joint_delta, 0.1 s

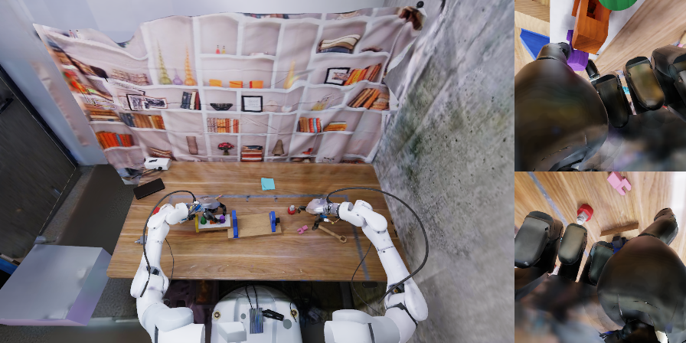R joints -40 -61 -7 -101 -22 35 50, 513 -242 187, -17 30 -94, -87 -50 0, 91, tips 32 -116 241, 30 -226 240, 36 -146 143, 59 -145 137, 72 -151 119. L joints 22 37 23 -57 30 -48 -35, 582 184 91, -22 -37 -90, 92 -37 -7, 23, tips -42 157 223, -43 193 222, -21 159 126, 2 160 127, 18 171 111. Camera -65 37 1289, 62 -3 -78, -2 -100 2

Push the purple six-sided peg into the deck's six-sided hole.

R500500500500500500500501t500499500i500500500m500500500 L498499500500499501497477t500500500i500500500
